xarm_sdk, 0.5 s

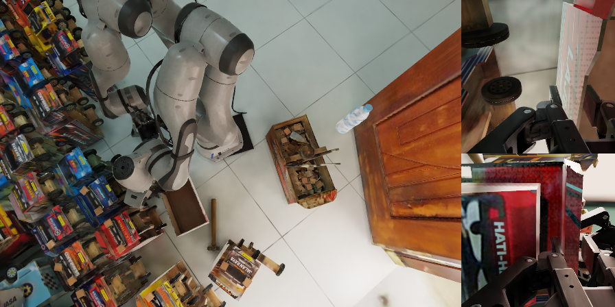R 218 257 165, -15 99 4, 1 -4 100, 25. L 254 379 153, -3 16 -99, -99 -15 0, 26. Camera 13 528 1229, -7 -20 -98, -95 30 1
right.set_servo_cartesian([217.5, 257.3, 164.8, 87.4, -0.3, -171.6])
right.set_gripper_position(238)
left.set_servo_cartesian([253.8, 378.5, 153.1, 179.9, 9.4, -81.4])
left.set_gripper_position(257)

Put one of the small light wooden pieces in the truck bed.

right.set_servo_cartesian([221.6, 211.2, 199.5, 87.3, -0.5, -171.7])
right.set_gripper_position(281)
left.set_servo_cartesian([252.1, 372.9, 215.5, 180.0, 9.2, -88.4])
left.set_gripper_position(326)
